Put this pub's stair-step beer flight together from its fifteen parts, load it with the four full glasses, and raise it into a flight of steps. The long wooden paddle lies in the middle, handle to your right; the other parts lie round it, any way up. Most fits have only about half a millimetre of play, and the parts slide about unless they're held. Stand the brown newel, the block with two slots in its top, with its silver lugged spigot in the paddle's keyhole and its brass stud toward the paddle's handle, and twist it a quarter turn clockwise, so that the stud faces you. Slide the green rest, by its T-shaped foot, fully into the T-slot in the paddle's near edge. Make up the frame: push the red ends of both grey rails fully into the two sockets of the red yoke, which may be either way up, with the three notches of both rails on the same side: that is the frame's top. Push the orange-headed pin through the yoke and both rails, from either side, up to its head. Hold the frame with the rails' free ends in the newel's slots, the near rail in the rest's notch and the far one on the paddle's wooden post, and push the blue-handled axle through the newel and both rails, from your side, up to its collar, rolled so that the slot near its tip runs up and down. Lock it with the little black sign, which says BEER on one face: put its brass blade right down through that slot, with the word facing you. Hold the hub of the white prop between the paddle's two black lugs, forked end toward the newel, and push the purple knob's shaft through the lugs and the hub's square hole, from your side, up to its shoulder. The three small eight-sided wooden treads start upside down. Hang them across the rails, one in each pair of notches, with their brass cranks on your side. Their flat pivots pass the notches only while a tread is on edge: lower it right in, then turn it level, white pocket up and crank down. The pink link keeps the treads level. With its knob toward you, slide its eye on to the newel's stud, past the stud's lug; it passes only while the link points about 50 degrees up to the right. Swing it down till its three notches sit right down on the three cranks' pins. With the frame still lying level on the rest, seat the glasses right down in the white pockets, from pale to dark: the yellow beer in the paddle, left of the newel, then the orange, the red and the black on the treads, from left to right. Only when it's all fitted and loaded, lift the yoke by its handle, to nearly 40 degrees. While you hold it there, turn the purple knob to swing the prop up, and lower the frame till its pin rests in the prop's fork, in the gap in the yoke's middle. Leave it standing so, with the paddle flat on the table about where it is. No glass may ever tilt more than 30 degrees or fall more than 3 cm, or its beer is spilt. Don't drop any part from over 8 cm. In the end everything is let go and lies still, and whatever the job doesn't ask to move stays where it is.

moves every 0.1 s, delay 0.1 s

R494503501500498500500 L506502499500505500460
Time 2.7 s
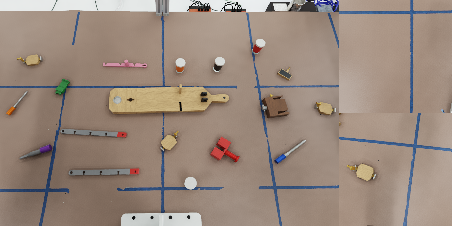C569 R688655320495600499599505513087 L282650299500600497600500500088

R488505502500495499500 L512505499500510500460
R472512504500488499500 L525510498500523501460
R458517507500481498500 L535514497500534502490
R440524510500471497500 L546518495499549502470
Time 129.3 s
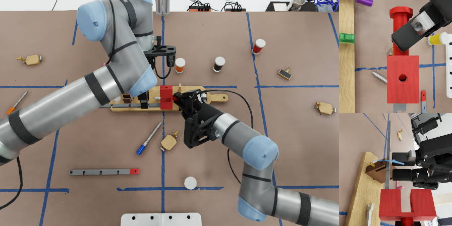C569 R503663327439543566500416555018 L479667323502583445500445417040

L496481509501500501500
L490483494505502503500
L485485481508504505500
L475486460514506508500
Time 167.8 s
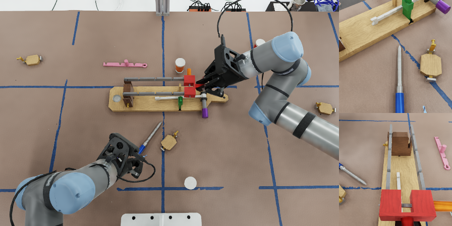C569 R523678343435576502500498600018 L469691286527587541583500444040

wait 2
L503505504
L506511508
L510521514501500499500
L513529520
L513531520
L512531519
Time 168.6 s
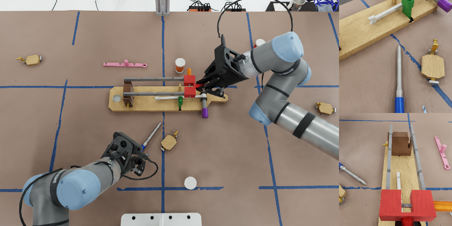C569 R523678343435576502500498600018 L471695289528587541583500444040

L509525515
L506519511
L504512507
L502507504
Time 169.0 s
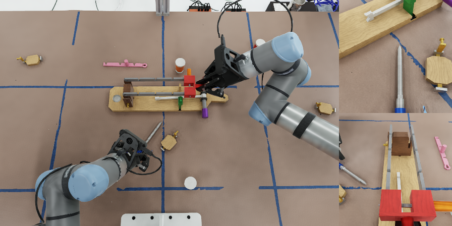C569 R523678343435576502500498600018 L474702292528586542583500444040

L501503503
L501501502
hold
hold
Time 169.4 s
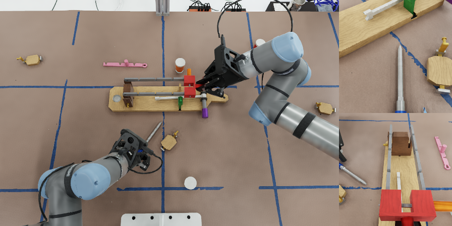C569 R523678343435576502500498600018 L474703293528586542583500444040

hold
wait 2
L500499500500500500460
L500499499500500500460
L500499500500500500460
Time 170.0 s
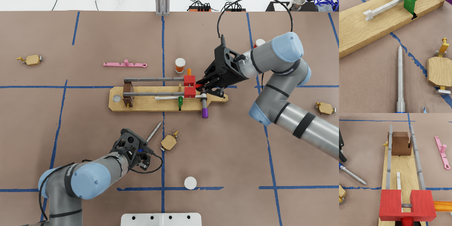C569 R523678343435576502500498600018 L474703293528586542583500444040

L499500500
L499501500500500500471
L499501500500500500484
L499501500500500500484
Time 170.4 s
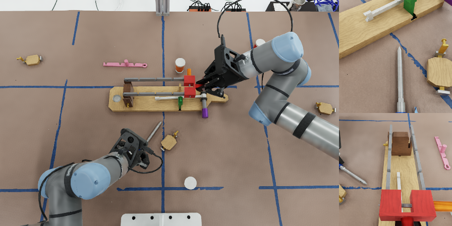C569 R523678343435576502500498600018 L474703293528586542583500444016

L499501500500500500484
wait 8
L500497500
L499493500
L496486500499496495490
L494478500498492491490
L490472501496484480490
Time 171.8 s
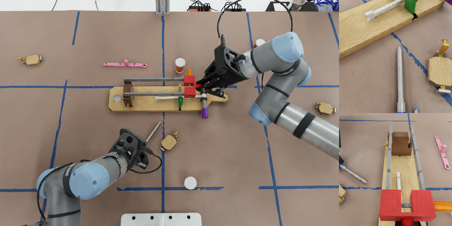C569 R523678343435576502500498600018 L473702293529586542583499445016

L485468502494477471490
L481467503491470462490
L477467504488466455490
L475469506486465453490
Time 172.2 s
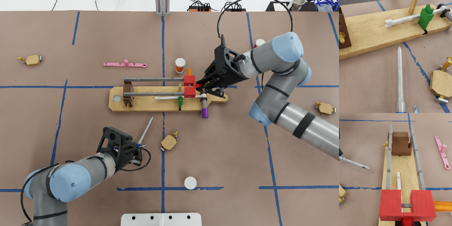C569 R523678343435576502500498600018 L470696294539581544589479460016

L474470508485466452490
L476475512486472459490
L479479515488477465490
L485484516491484476490
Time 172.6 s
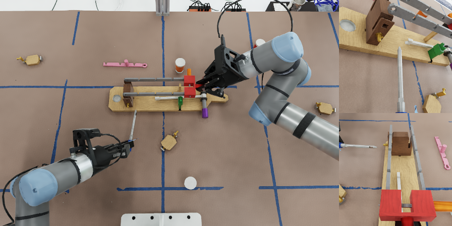C569 R523678343435576502500498600018 L464688296556567549579440491016

L490489516494490485490
L495493512497494491490
L498496508498497495490
L499498505
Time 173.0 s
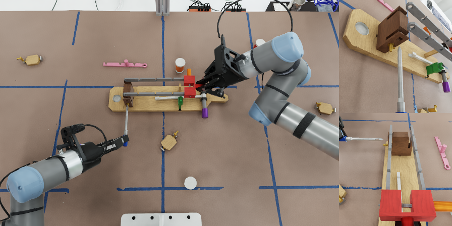C569 R523678343435576502500498600018 L461686299560562551572430500016

L500498502
L501499501
L501499501
L501499500
